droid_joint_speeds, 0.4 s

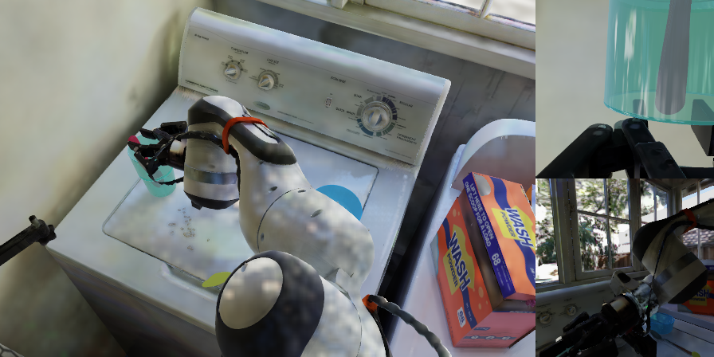R joints -39 59 68 -113 50 152 -130, 586 392 159, 6 97 -25, -100 5 -4, 34. Camera 112 -155 908, 54 28 -79, 46 -89 0

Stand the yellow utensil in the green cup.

[0.00, 0.00, 0.00, 0.00, 0.00, 0.00, 0.00, 0.61]
